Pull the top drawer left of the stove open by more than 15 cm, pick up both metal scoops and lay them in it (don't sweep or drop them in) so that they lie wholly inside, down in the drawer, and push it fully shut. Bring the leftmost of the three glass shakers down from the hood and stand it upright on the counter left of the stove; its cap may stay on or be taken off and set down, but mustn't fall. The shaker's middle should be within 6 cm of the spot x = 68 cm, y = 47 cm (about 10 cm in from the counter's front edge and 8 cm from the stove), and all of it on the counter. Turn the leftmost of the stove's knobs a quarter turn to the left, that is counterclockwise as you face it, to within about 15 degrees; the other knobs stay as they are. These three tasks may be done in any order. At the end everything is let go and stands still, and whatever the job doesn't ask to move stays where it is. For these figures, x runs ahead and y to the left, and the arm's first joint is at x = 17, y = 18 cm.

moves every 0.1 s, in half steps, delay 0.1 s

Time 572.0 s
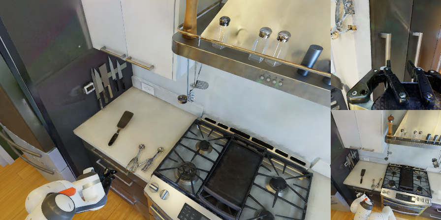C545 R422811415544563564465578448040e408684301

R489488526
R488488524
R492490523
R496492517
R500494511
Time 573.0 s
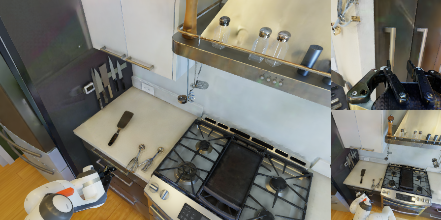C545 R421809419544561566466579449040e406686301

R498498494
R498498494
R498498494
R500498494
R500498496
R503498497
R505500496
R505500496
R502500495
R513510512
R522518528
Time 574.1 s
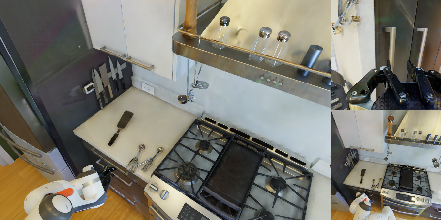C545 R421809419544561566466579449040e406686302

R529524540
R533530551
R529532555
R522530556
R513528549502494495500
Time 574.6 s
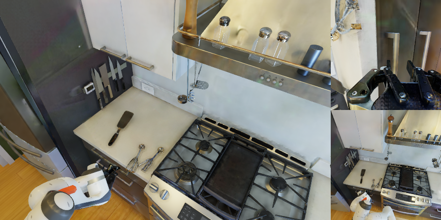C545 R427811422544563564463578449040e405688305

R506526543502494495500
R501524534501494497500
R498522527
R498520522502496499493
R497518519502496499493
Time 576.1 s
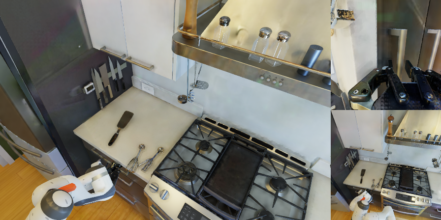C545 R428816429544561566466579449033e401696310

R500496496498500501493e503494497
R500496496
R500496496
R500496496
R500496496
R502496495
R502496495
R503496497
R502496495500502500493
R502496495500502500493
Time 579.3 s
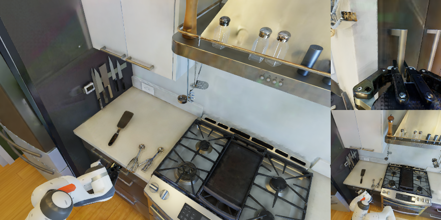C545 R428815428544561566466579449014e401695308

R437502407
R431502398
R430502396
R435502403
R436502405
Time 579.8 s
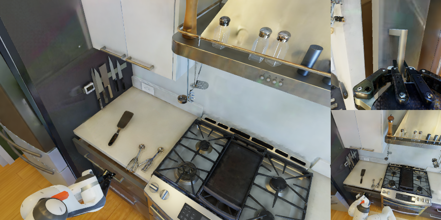C545 R419815414545560566467580449014e401691299

R437502407e513470441
R441502412e513474445
R438502411
R438502409
R440502410
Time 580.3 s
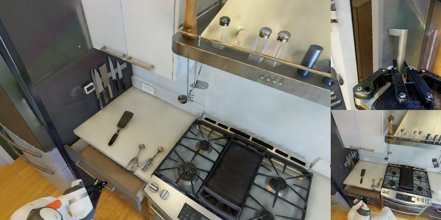C545 R409815399545560566467580450014e403686289

R438502409
R438502409
R442502414
R454502434
R460502443
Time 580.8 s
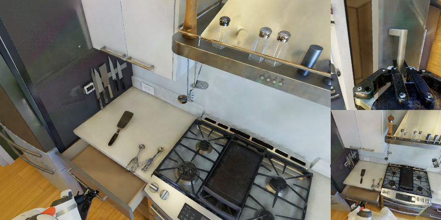C545 R399815385545560566467580450014e406683282

R465502451e509492479
R470502456e507494480
R470502458
R474502461
R475502465
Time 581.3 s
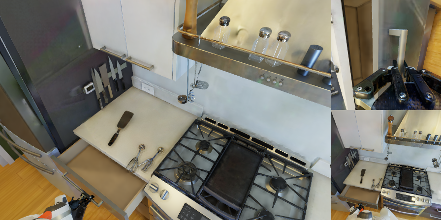C545 R395815379544560566467580449014e407682278

R477502468
R479502470
R479502470
R480502471
R481502475
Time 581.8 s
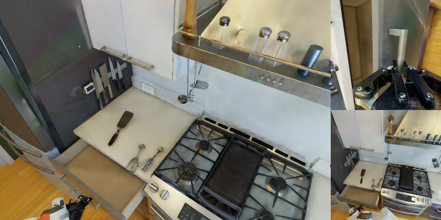C545 R393815375544561566467580449014e407682276

R485502478
R486502482
R487502484
R490502485
R490502485
R490502485
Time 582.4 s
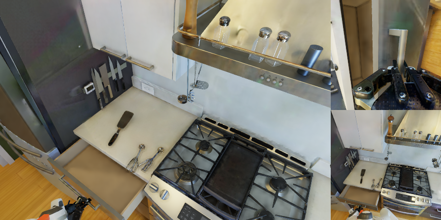C545 R392815374544561566467579449014e408681276

R491502488
R495502493
R497502497
hold
hold
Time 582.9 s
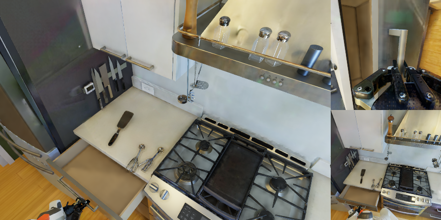C545 R391815372544561566467579448014e408681276

hold
hold
hold
hold
hold
hold
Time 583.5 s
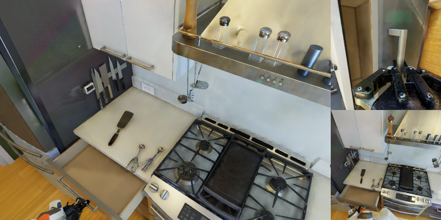C545 R391815372544561565466579449014e408681276

hold
R501502504500500500526
R501502504500500500526
R501502504500500500526
R500500504499498498517
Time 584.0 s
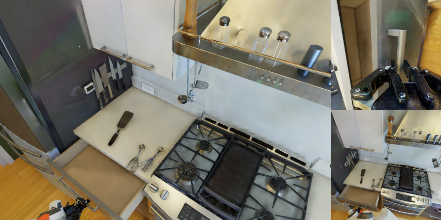C545 R391815372544562565465579449030e408681276

R499498507
R499498507
R499498507
R499498507
R499498507
R499498507
R499498507
R499498507
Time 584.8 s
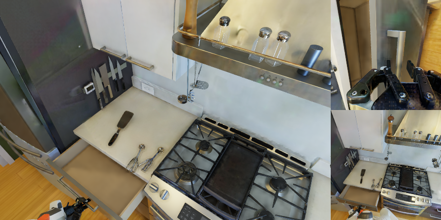C545 R391816372544562565465579449040e408680276

R487484490
R475468476
R470432463499508507500
R469396450496516512500
R486374460491528521500
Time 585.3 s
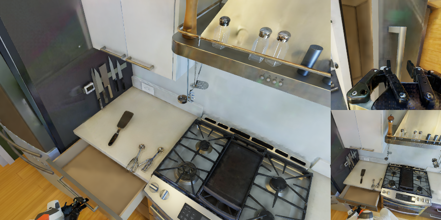C545 R388812371544561566465579450040e411678276

R503366471485536527500
R531382496481542533515e657406579
R550402512477544535515e661420595
R566434525478540532514
R573460527480536530500
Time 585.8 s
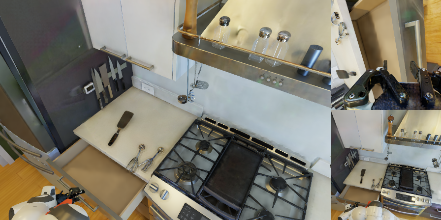C545 R389789374545571554442569457054e431665285

R569478522484530524500
R569488528487528522500
R569490537491526521500
R570488545493526520500
R571488549494528522500
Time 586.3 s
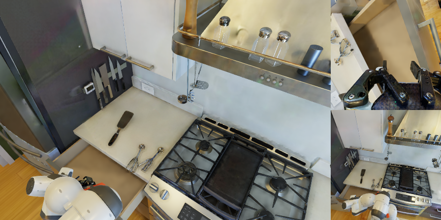C545 R401785383542583537424555465055e450660298

R569486550494528524500e617506565
R567482553494530524500e614510560
R563480555494530524500
R563480555494530524500
R564480556494528522500
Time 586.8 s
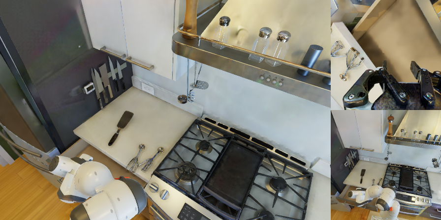C545 R417782395535590525411540478055e466661307

R564480556494528522500
R564480556493526520500
R561482555491526521500
R558482554489526522500
R555484551488528524500
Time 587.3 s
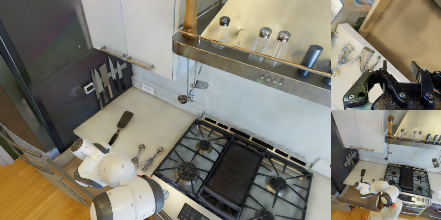C545 R429780407528594518405529493055e477663311

R552484550488528524500
R552484548486528525500
R550486549486526523500
R545486549484526524500e546530535
R543490549484526526500e546534540
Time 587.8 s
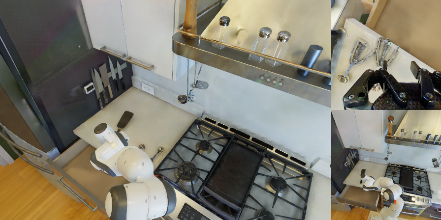C545 R444776420517598511402516509055e486667315

R542492550484526526500
R538496547486524523500
R521500530488518518500
R508516520489512515500
R497528510489508511500
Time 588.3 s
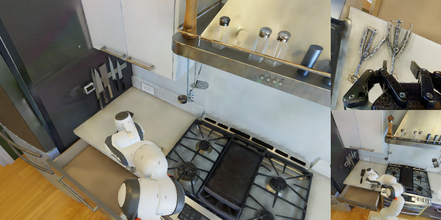C545 R456775431505600505403504525055e494672321

R493534505488506509500
R493534503490504506500
R493530503491504506500
R494524502493502503500
R494522502493502503500
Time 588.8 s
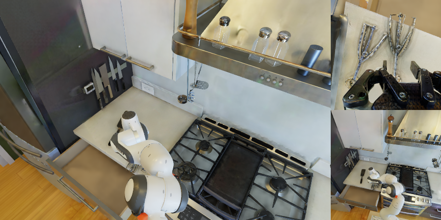C545 R458779433501600503404501527055e497676324

R494520502494502502500
R494520502494502502500
R494520502
R492516501
R489514500
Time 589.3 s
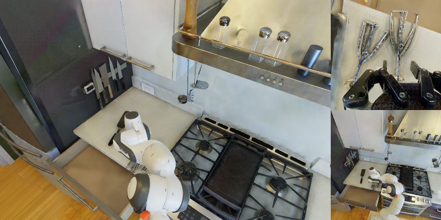C545 R460782435499600502404499529055e498678326

R488510498
R488508496
R488508496
R490508496
R491508495
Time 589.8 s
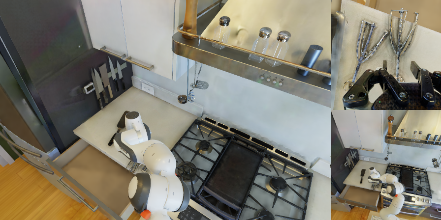C545 R459783435499600501404498529055e499678327

R495506498
hold
hold
hold
hold
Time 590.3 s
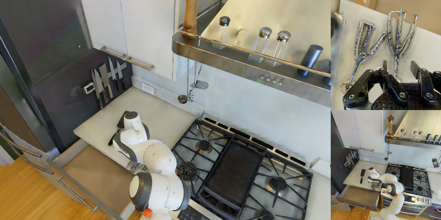C545 R458784435499600500404499528055e499680328

hold
hold
hold
R502502506
R505506513500496500500
R509514527500494500500
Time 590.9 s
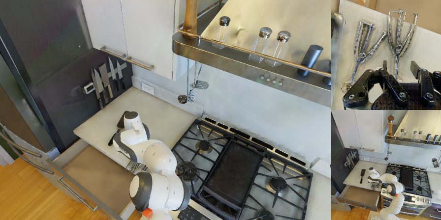C545 R458784435500600500404500529055e499680329

R511522539500492500500
R507534534499492503500
R503542525499494503500
R501540513499494503500
R501532508499494503500
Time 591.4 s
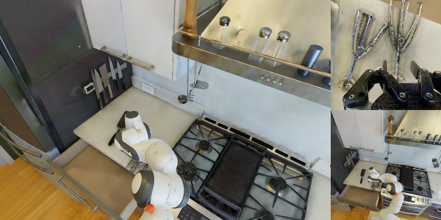C545 R460788439501600500404501528055e500684332

R500520506
R501512508
R501506508503496501492
R501504508503496501492
R500504506503496501492
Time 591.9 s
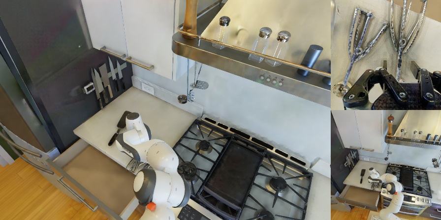C545 R459791439500600499404501527051e501686334

R500504506
R502504506
R502504506
R502502506
hold
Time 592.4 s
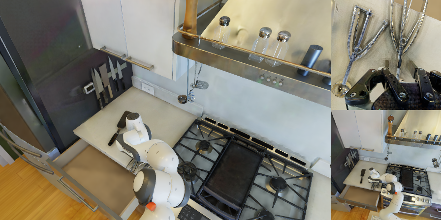C545 R460791440500600499404500527047e500686334

hold
hold
R499498498500500500491
R499498498500500500492
R499498498500500500492
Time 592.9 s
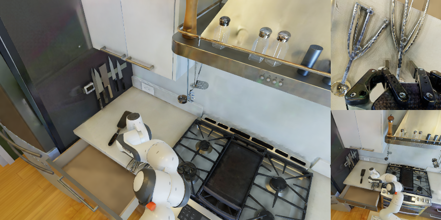C545 R460792440500600500403500525039e500686334

hold
hold
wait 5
R499498498500500500489
R499498498500500500489
R499498498500500500489
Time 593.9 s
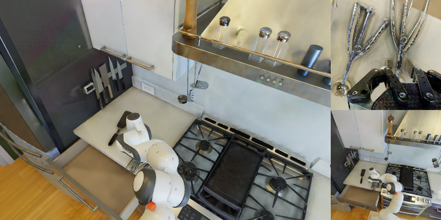C545 R460792440500600500403500525028e500686334

hold
hold
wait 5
R501500497500500500473
R501500497500500500473
R501500497500500500473
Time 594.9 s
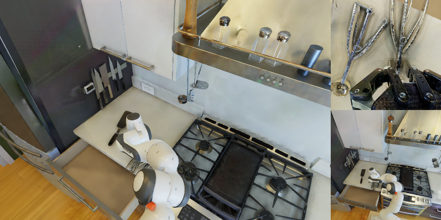C545 R459791440500600500403500525019e500686334

R501500497500500500489
R501500497500500500491
R501500497500500500491
R501500497500500500491
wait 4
R503478497
R504456499
R502414499
R501380497
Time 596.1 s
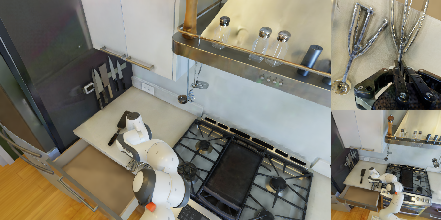C545 R459789440499600501403499525009e500685333

R503398497e469458471
R504428499e474470483
R506464500
R504486500
hold
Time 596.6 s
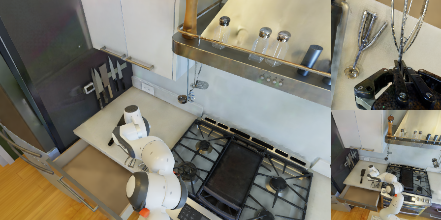C545 R459775440501600502403500525009e497679328

hold
hold
R500496506
R499496507
R497498508
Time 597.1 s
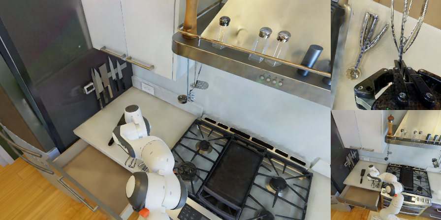C545 R460775439501600500403500525009e496678328

R494500507
R493502505
R494504502
R496504501
R498504501
